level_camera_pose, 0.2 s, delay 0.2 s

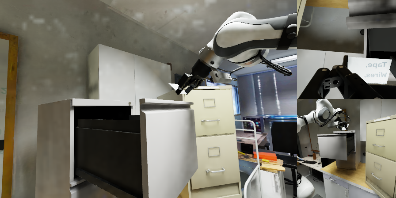R 163 -73 602, -49 62 61, -76 5 -65, 69. Camera 73, 0 -8 100, 100 4 0
R541482401451562561424505435069

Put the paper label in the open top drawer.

R526481399451570553428502431029
